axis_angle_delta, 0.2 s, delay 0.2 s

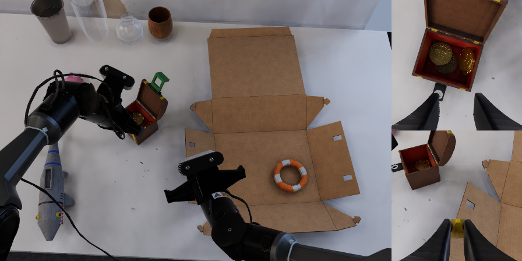R 264 6 143, 75 32 -58, 38 -93 -1, 11. L 371 180 127, 30 -18 -93, -47 -88 2, 31. Camera -3 3 857, 44 1 -90, 5 -100 2

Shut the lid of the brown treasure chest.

right gripper: 0.0
left position: 0.9 -1.2 0.2; rotation: 0.47 -0.82 -0.32 1.8; gripper: 0.2
